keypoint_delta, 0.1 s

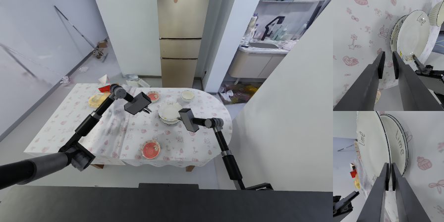R 85 699 491, -45 67 58, 42 74 -52, 4. L -132 636 508, 48 86 16, 81 -51 29, 12. Base. Camera 775, -1 78 63, 100 1 0

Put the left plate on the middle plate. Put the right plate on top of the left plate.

R499506501503505497500498501 L500500500496502499504498502 B500500500
